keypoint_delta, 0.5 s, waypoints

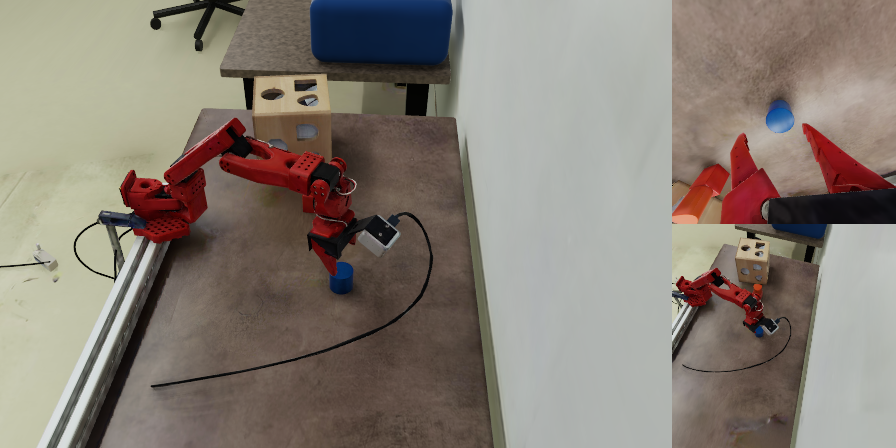R 0 669 658, 7 100 -5, -47 -1 -88, 57. Camera 728, 0 67 74, 100 1 0

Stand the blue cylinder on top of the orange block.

R498515498504501502499501495
